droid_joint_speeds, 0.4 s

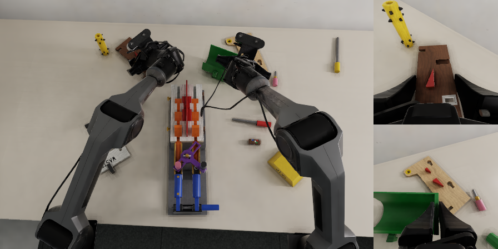R joints 28 129 -95 -49 38 83, 525 -137 66, 62 -22 -75, -36 -93 -2, 7. L joints -28 154 -126 54 62 -97, 573 206 21, 51 56 -65, 74 -67 -1, 68. Camera -3 12 840, 38 3 -93, 5 -100 -1

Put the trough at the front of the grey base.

[0.02, -0.07, -0.17, 0.20, 0.16, -0.29, 1.00, 0.05, -0.36, 0.33, -0.35, -0.12, 0.58, 0.43]
